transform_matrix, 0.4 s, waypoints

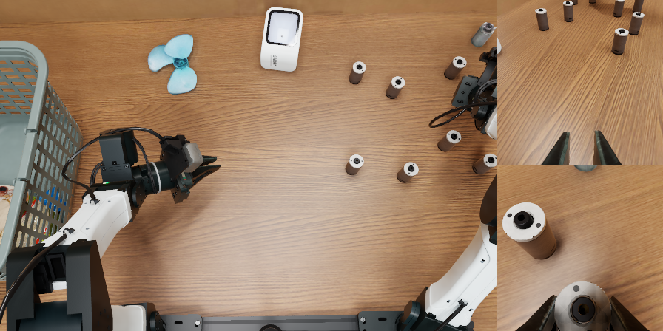R 500 -451 54, 64 -24 -73, -35 -94 0, 30. L 312 123 126, 33 -87 -36, -93 -36 2, 13. Camera 33 29 902, 33 3 -94, -1 -100 -4
right matrix: 0.684 -0.353 0.639 0.500 -0.257 -0.936 -0.242 -0.451 0.683 0.001 -0.730 0.054; gripper: 0.030
left matrix: 0.148 -0.931 0.334 0.312 -0.331 -0.365 -0.870 0.123 0.932 0.018 -0.362 0.126; gripper: 0.013

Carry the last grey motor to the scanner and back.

right matrix: 0.676 -0.148 0.722 0.480 -0.102 -0.989 -0.107 -0.387 0.730 -0.001 -0.683 0.096; gripper: 0.018
left matrix: 0.149 -0.931 0.334 0.312 -0.333 -0.366 -0.869 0.123 0.931 0.018 -0.365 0.126
